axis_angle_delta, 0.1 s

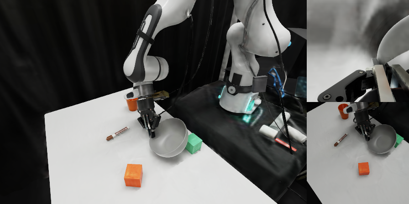R 461 -68 44, 14 56 -81, -34 80 49, 6. Camera 705 357 554, -43 -71 -56, -85 53 -2

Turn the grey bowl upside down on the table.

position: 0.1 -0.1 -0.1; rotation: 0.64 -0.31 0.70 0.1; gripper: 0.0
